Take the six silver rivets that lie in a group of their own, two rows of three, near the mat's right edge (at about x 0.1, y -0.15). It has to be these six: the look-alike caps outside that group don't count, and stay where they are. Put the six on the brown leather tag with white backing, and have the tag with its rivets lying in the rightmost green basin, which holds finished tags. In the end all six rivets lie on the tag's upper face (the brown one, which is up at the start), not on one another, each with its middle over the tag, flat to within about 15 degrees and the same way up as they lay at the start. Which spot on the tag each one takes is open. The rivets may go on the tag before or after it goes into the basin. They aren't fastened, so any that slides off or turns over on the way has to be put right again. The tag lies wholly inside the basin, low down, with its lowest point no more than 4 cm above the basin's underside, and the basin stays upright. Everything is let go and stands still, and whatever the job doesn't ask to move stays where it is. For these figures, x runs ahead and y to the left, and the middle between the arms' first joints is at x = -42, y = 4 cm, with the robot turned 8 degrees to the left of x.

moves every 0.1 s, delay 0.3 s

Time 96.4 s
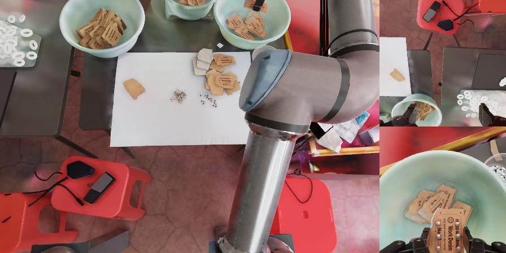C571 R566661424500600500470500405050 L392591298496589545400499494087

R498522506
R498522504
R499523502
R499525501
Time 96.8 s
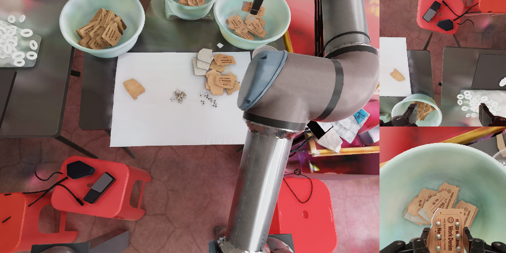C571 R566667426500600500470500405050 L392591298496589545400499494087

R499526500
R499526500
R499526500
R499525500
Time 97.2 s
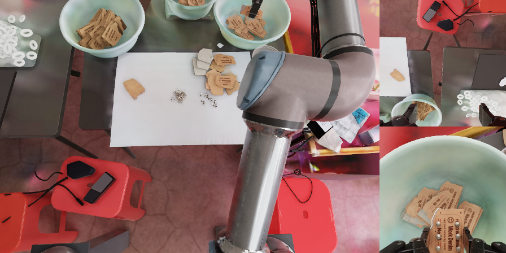C571 R566672427500600500470500405050 L392591298496589545400499494087

R499520500
R499519500
R499518500
R499518500
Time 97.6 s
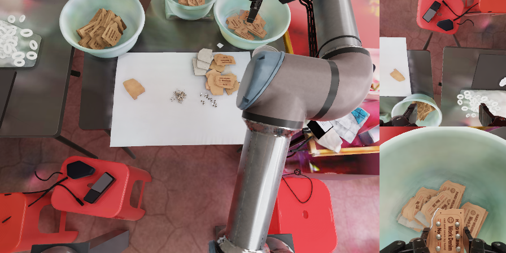C571 R566678427500600500470500405050 L392591298496589545400499494087

R499518500
R499517499
R499516499
R499514499
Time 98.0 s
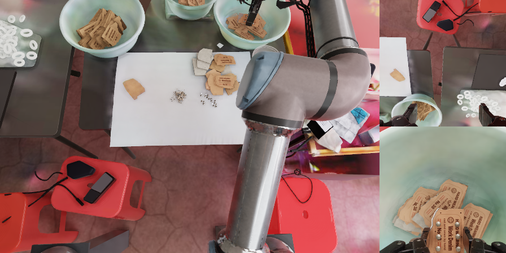C571 R566682427500600500470500405050 L392591298496589545400499494087

R499513500
R499512500
R499511500
R499510500
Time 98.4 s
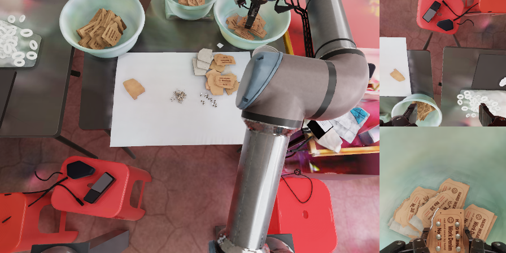C571 R566685427500600500470500405050 L392591298496589545400499494087

R499509500
R499508500
R499507500
R499506500
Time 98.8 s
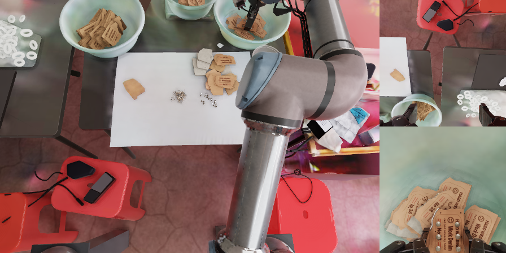C571 R566688427500600500470500405050 L392591298496589545400499494087

R499506499
R499506499
R499505499
R499505500
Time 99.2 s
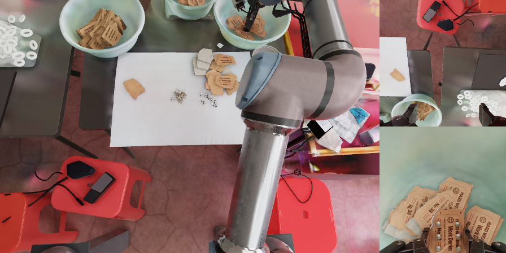C571 R566689427500600500470500405050 L392591298496589545400499494087

R499505500
R499505500
R499505500
R499505500
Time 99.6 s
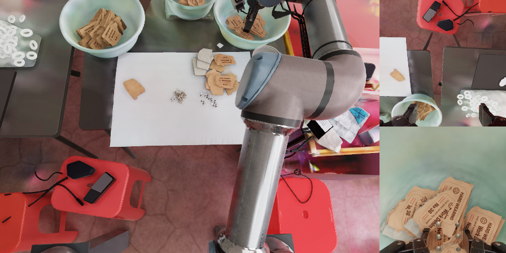C571 R566690427500600500470500405050 L392591298496589545400499494087

R499505500
R499505500
R499504500
R499504499
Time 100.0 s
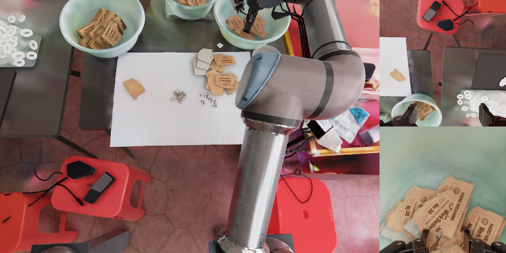C571 R566691427500600500470500405050 L392591298496589545400499494087

R499503499
R499502499
hold
hold
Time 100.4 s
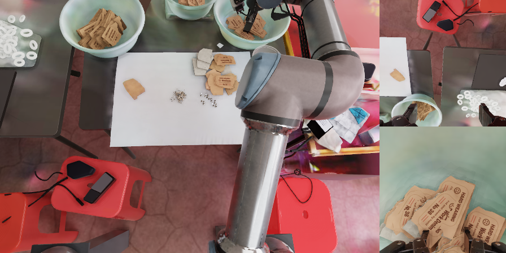C571 R566692427500600500470500405050 L392591298496589545400499494087

hold
R499501500500500500517
R499501500500500500517
R499501500500500500517
R499500500500500500517
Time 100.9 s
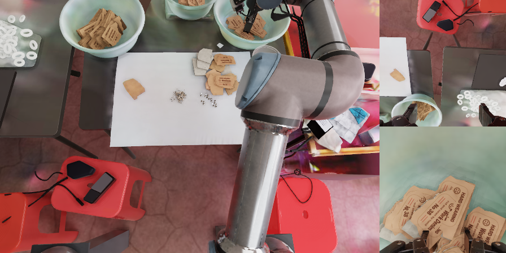C571 R566692427500600500470500405050 L392591298496589545400499494087

R499500500500500500517
hold
R499495500
R499489500
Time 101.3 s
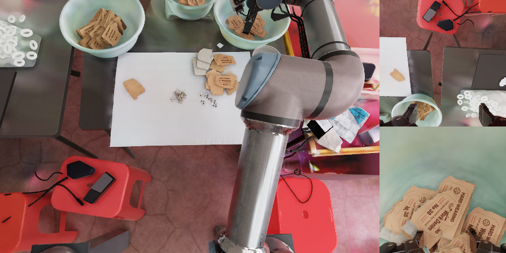C571 R566692427500600500470500405067 L392591298496589545400499494087

R499483500
R500477500
R500472501
R500471501
R500471501
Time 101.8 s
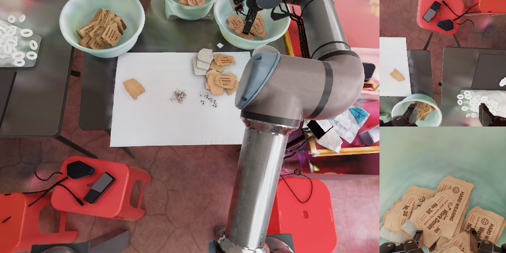C571 R565690426500600499470500405067 L392591298496589545400499494087

R500471501
R500471501
R500471501
R500471500
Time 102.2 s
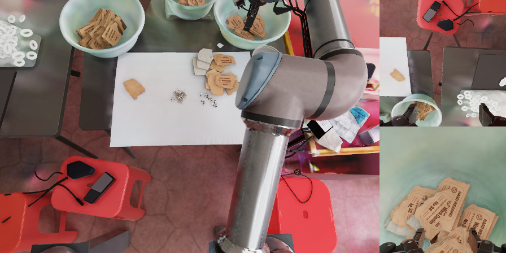C571 R565685427500600500470500405067 L392591298496589545400499494087

R500470500
R500470500
R500470501
R500470501
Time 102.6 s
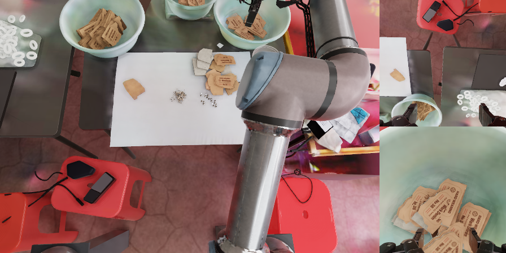C571 R565678427500600500470500405067 L392591298496589545400499494087

R500471501
R500477500
R500483500
R500489500
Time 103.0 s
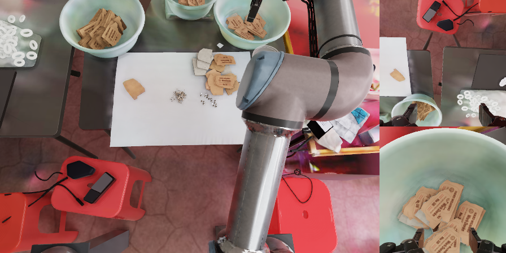C571 R565673427500600500470500405067 L392591298496589545400499494087

R501492500
R501494500
R501495500
R501495501
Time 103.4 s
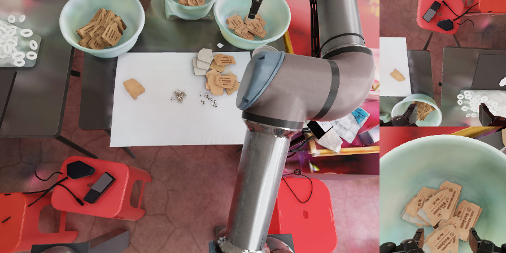C571 R565670427500600500470500405067 L392591298496589545400499494087

R500497501
R500498501
hold
hold
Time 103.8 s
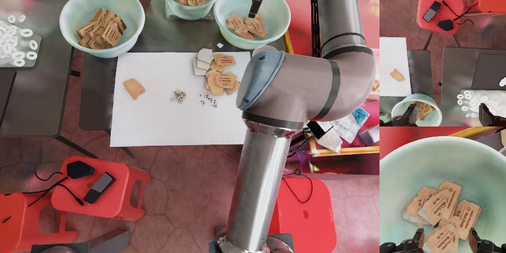C571 R565669427500600500470500405067 L392591298496589545400499494087

hold
hold
R500502499
R500502499
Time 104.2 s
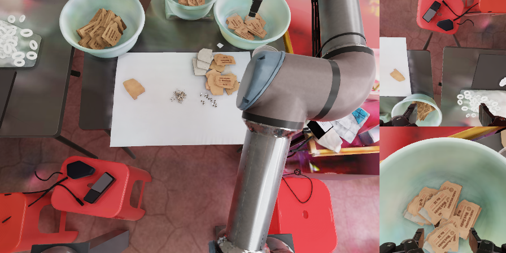C571 R565668427500600500470500405067 L392591298496589545400499494087

R500502499
hold
hold
hold
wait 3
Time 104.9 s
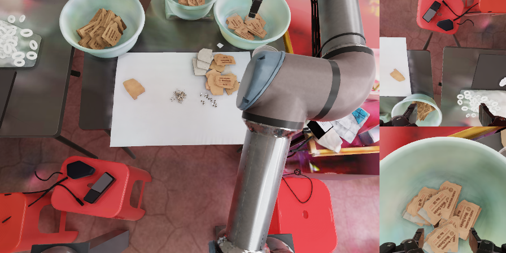C571 R565669427500600500470500405067 L392591298496589545400499494087

hold
hold
hold
hold
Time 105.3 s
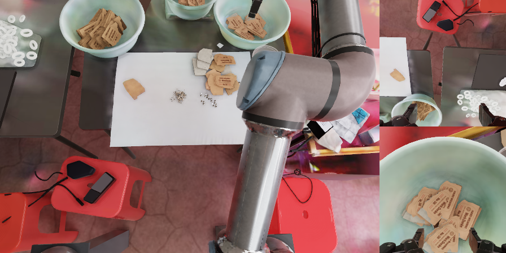C571 R565669427500600500470500405067 L392591298496589545400499494087

hold
hold
hold
hold
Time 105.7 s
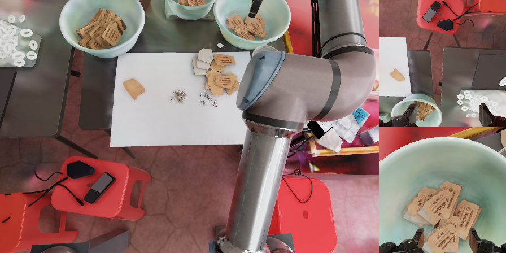C571 R565668427500600500470500405067 L392591298496589545400499494087

hold
hold
hold
hold
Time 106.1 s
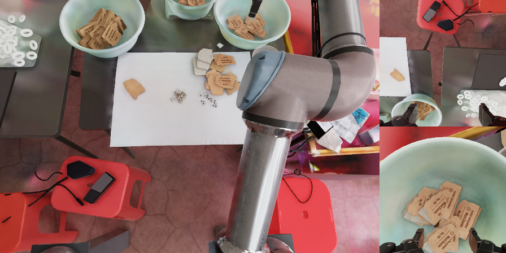C571 R565668427500600500470500405067 L392591298496589545400499494087

done
